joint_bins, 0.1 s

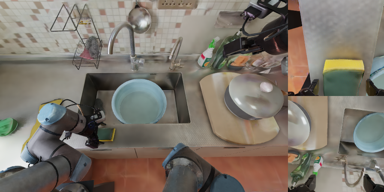R joints 45 -127 110 -95 -70 -42, 378 -339 440, 51 -1 -86, -2 100 -3, 88. L joints 58 -92 156 -164 -109 62, 280 159 20, -3 -37 -93, 100 -8 0, 88. Camera 86 -21 748, 48 -6 -88, -9 -100 1

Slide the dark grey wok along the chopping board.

128 128 128 128 128 128 255 131 120 126 138 127 131 255
